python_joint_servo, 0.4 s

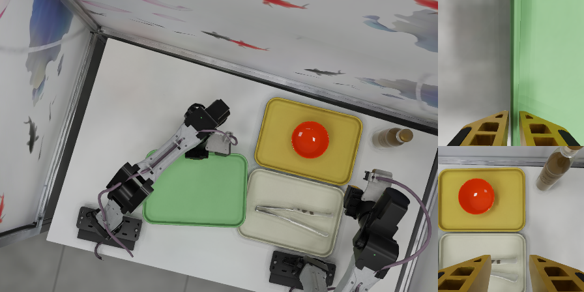R joints -13 76 98 -84 -6 -10, 270 -354 319, 47 1 -88, -2 -100 -2, 31. L joints -34 124 104 -85 11 48, 281 89 88, -31 -1 -95, -93 -18 31, 7. Camera 255 1 1543, 4 2 -100, 22 -98 -1
right.servo_j([-0.231, 1.332, 1.706, -1.474, -0.111, -0.178])
right.gripper.move(0.031)
left.servo_j([-0.586, 2.167, 1.806, -1.479, 0.188, 0.832])
left.gripper.move(0.007)

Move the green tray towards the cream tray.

right.gripper.move(0.032)
left.servo_j([-0.621, 2.210, 1.719, -1.343, 0.170, 0.991])
left.gripper.move(0.000)
